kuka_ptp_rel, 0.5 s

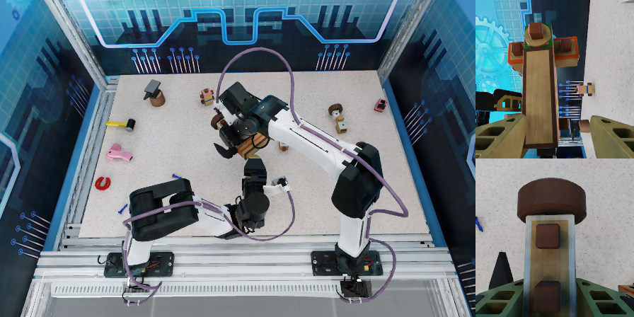R joints 45 108 102 -53 3 5, 338 25 196, 39 33 -86, 63 -77 -1, 32. L joints -75 113 47 62 -72 87, 264 -38 153, 100 -4 -2, -2 2 -100, 49. Camera -165 -2 933, 49 1 -87, -1 -100 -2

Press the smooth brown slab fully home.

R: PTP_REL {A1 -0.05, A2 0.17, A3 0.22, A4 -0.04, A5 -0.17, A6 -0.27}
R: GRIP(18.0)
L: PTP_REL {A1 -0.07, A2 0.10, A3 -0.02, A4 0.14, A5 -0.04, A6 0.09}
L: GRIP(49.8)
